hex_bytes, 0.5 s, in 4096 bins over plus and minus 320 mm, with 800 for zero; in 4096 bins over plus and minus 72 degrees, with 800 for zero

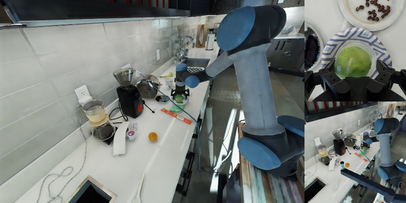R 183 552 864, 3 98 17, 99 0 -15, 85. Camera 591, -5 54 84, 100 8 0

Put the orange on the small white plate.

7267E46808307FF6ED005
